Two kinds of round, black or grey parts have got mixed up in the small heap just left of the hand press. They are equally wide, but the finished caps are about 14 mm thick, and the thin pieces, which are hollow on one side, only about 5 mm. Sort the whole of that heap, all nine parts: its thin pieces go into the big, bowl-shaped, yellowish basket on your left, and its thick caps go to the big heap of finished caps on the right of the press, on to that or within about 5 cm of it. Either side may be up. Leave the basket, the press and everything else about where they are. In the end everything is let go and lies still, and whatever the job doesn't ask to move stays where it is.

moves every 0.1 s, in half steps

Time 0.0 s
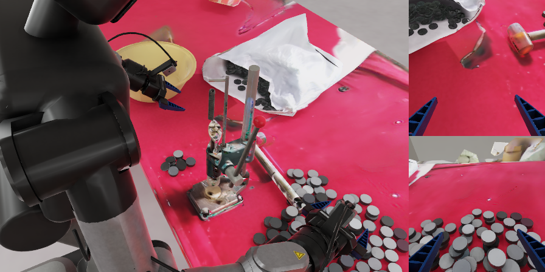C545 R591688361572529564566503425101e479646303 L481688479579559513518497402101e380645423

R487500494498498502460 L498502490501504504460
R475500490493496505460 L495504477501506508460
R444500473484490512460 L492512450501514520460e474484526
R416496465477484515477 L487516429503522531478e471482540
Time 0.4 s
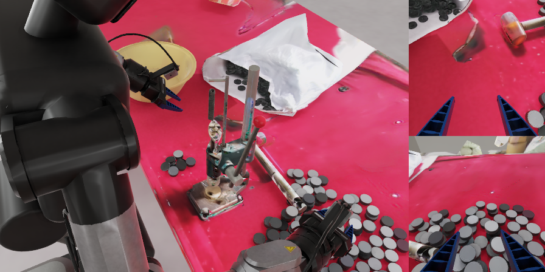C545 R583688358567538564569503427051e476643294 L479690472573568508512499401052e379644426

R392498451471478518490 L481522402506532541490
R375500446468476521500 L479524385505536545500
R371500443464478523500 L486518380505538545500
R371500445466478523500 L486518380507538548500e555508577
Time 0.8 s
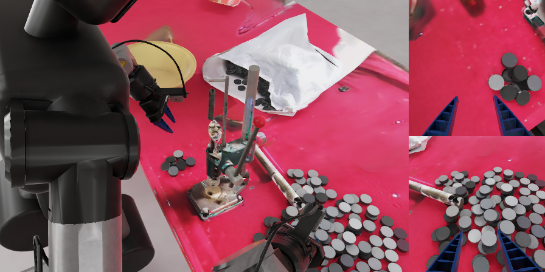C545 R558687348548562562579500439046e467632276 L473696449545589496487502401046e383644436

R370504451469478519500 L492514397506532539500e555472652
R368510453467480519500 L489514415507530533500
R366516461469480519500 L488512448506524523500
R367518467469480517500 L494506471504516513500
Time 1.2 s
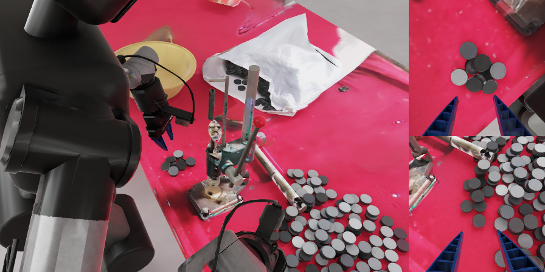C545 R531690339529581551587499451046e459621266 L471698434525597492470500404046e395637462

R381520471473484516500 L498502488501506506500e537472546
R394518479478486513500 Le522474538
R427512487484490510500
R452506495491494507500
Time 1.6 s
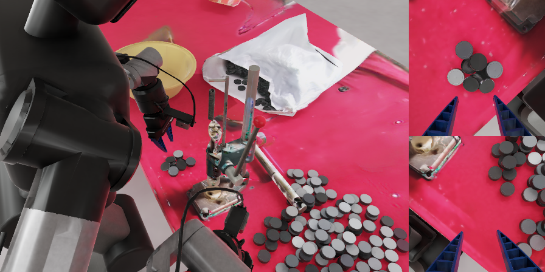C545 R513693335519589541591500459046e453617264 L471698433523597493469500405046e400633468

R480502497 Le509486518
R492502501 Le509486518
hold
hold
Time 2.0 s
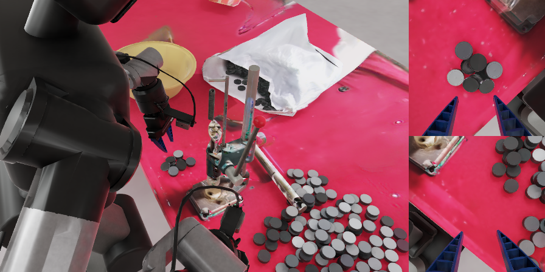C545 R512693335518590540592500460046e453616264 L471698433523597492468500405046e401631470

hold
hold
hold
hold
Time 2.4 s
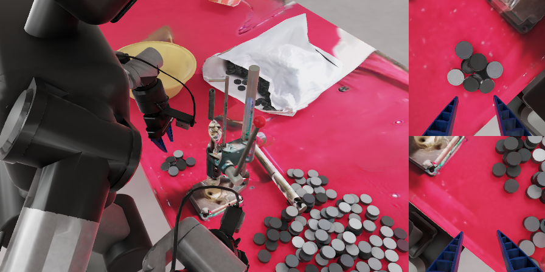C545 R512693335518590540592500460046e453616264 L471698433523597493469500405046e400631470

hold
hold
L493510495505494497500
L487520490509486491500
L470538471516474486500e465526462
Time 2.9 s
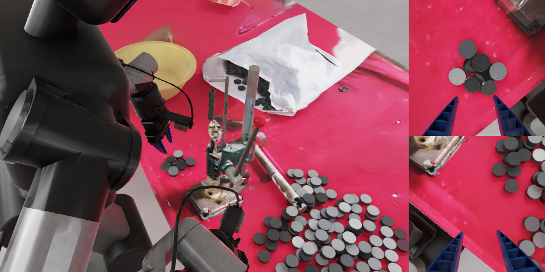C545 R512693335518590540592500460046e453616264 L470701433529596502478508403046e399633468

L461550464523464481500e453538436
L460542459516474486500
L468530469509482491500
L491512507513496494500e631452569
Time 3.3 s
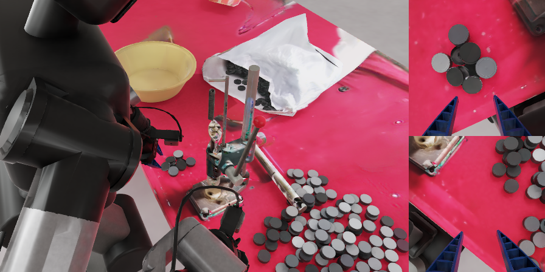C545 R512693335518590540592500460046e453616264 L464708426535593516498517402046e407633469

L498506514511502496500e564472530
L501500508505502497500
hold
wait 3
L504510501500500500504
